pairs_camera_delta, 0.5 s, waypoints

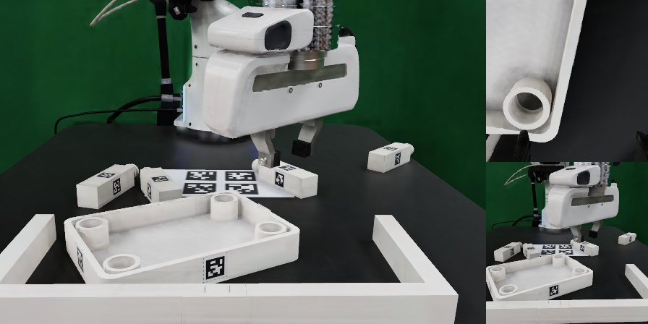R 47 -11 529, -2 95 33, 72 -21 66, 39. Camera 239, 2 -96 -28

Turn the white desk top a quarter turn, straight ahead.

position x=-24 y=-12 z=+22 rotation rx=-3.3 ry=+12.0 rz=+3.5 grip=-1
